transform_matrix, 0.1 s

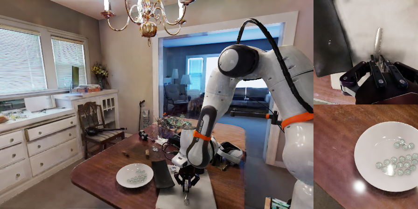R 437 -132 16, 2 1 -100, -86 -51 -2, 20. Camera 123 515 621, 61 -77 -20, -78 -62 0
matrix: 0.511 -0.859 0.017 0.437 -0.859 -0.511 0.010 -0.132 0.000 -0.020 -1.000 0.016; gripper: 0.020

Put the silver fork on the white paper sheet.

matrix: 0.451 -0.892 -0.007 0.439 -0.892 -0.451 -0.011 -0.136 0.007 0.011 -1.000 0.047; gripper: 0.026
